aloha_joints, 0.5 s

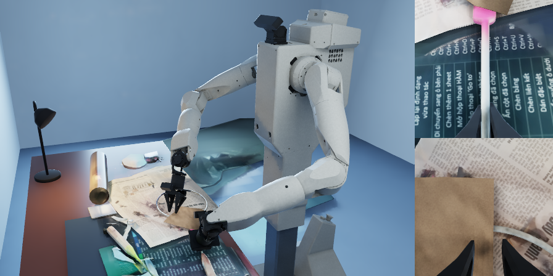R joints -62 -22 94 81 -87 -39 -21, 605 120 45, 31 40 -86, 71 -70 -6, 27. L joints 24 47 -32 -67 -3 -12 76, 577 362 16, -1 -58 -81, -99 10 -6, 8. Torso joints -135. Base. Camera 998 1550 900, -33 -88 -34, -93 36 0
[0.426, 0.815, -0.563, -1.172, -0.049, -0.215, 1.334, 0.09, -1.075, -0.380, 1.637, 1.411, -1.526, -0.673, -0.366, 0.30, -0.135, 0.000, 0.000, 0.000]

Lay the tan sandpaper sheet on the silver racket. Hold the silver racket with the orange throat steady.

[0.426, 0.823, -0.558, -1.202, -0.039, -0.193, 1.348, 0.45, -1.097, -0.447, 1.598, 1.543, -1.595, -0.724, -0.452, 0.47, -0.135, 0.000, 0.000, 0.000]
